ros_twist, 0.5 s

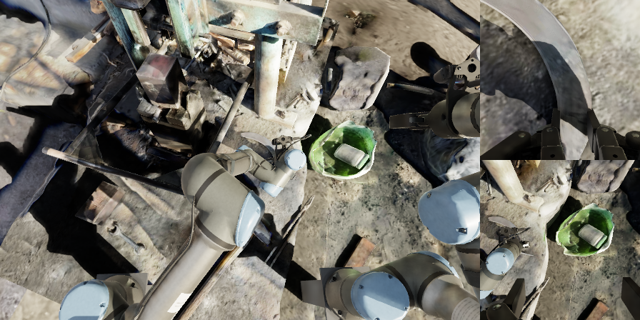R 373 -423 626, 46 -1 -89, -1 -100 1, 87. L 562 -206 15, 42 6 -91, 14 -99 0, 26. Camera 38 -8 1179, 41 -2 -91, -3 -100 1

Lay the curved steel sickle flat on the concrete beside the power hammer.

right_twist: {linear: {x: 0.000, y: 0.000, z: 0.000}, angular: {x: 0.00, y: 0.00, z: 0.00}}
right_gripper: {position: 0.087}
left_twist: {linear: {x: -0.001, y: 0.000, z: -0.007}, angular: {x: 0.00, y: 0.00, z: 0.00}}
left_gripper: {position: 0.000}
